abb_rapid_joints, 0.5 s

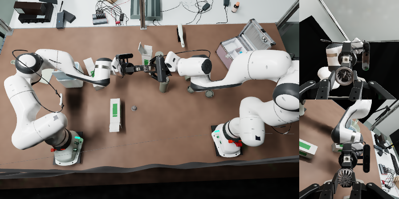R joints -103 10 148 -144 -57 193 -5, 327 -12 357, 37 74 -56, 79 7 61, 32. L joints 28 73 -69 -119 -68 113 107, 338 6 345, -37 -74 56, -49 67 56, 41. Camera -217 7 1226, 38 -2 -93, -5 -100 1
T_ROB_R: MoveAbsJ [-102.9,10.4,147.8,-143.7,-57.3,193.5,-5.4], vmax, fine, tool0;
T_ROB_R: g_MoveTo 31.6;
T_ROB_L: MoveAbsJ [27.8,72.9,-68.9,-118.6,-68.3,113.0,106.9], vmax, fine, tool0;
T_ROB_L: g_MoveTo 41.2;

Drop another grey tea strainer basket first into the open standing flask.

T_ROB_R: MoveAbsJ [-101.7,12.5,146.6,-144.6,-57.9,192.1,-5.6], vmax, fine, tool0;
T_ROB_R: g_MoveTo 72.1;
T_ROB_L: MoveAbsJ [28.2,73.0,-68.3,-118.6,-67.7,112.4,106.7], vmax, fine, tool0;
T_ROB_L: g_MoveTo 1.2;
